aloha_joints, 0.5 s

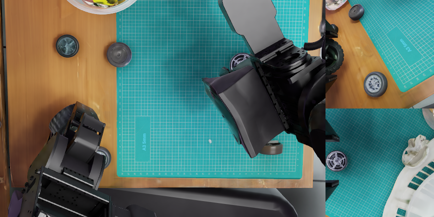R joints -32 -20 46 -75 -52 76 -16, 441 -133 48, 15 8 -99, 50 -86 0, 58. L joints -43 34 -112 -107 -51 65 -54, 353 126 49, 46 9 -89, -74 60 -32, 58. Camera 453 6 712, -12 -2 -99, 1 -100 2
[-0.743, 0.589, -1.947, -1.860, -0.892, 1.128, -0.944, 0.56, -0.556, -0.347, 0.796, -1.301, -0.913, 1.330, -0.276, 0.56]

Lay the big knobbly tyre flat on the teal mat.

[-0.585, 0.656, -1.603, -1.911, -0.554, 0.973, -0.727, 0.43, -0.556, -0.347, 0.796, -1.301, -0.913, 1.330, -0.276, 0.56]
